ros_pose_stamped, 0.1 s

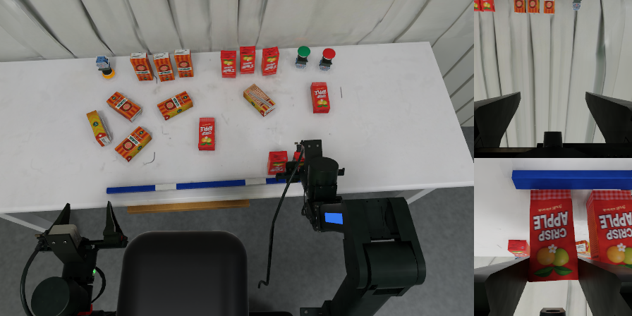R 413 -236 86, 79 3 -61, -4 100 -1, 46. L 244 256 253, 100 2 -2, -2 100 -4, 84. Camera 61 -48 927, 39 -1 -92, -2 -100 0
right_pose: {position: {x: 0.4126, y: -0.2359, z: 0.0857}, orientation: {x: -0.018, y: 0.897, z: 0.006, w: 0.441}}
right_gripper: {position: 0.0459}
left_pose: {position: {x: 0.2436, y: 0.2560, z: 0.2528}, orientation: {x: -0.021, y: 0.714, z: -0.004, w: 0.699}}
left_gripper: {position: 0.0838}

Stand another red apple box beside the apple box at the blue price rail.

right_pose: {position: {x: 0.4135, y: -0.2363, z: 0.0875}, orientation: {x: -0.018, y: 0.895, z: 0.007, w: 0.445}}
right_gripper: {position: 0.0284}
left_pose: {position: {x: 0.2437, y: 0.2560, z: 0.2526}, orientation: {x: -0.021, y: 0.715, z: -0.004, w: 0.699}}
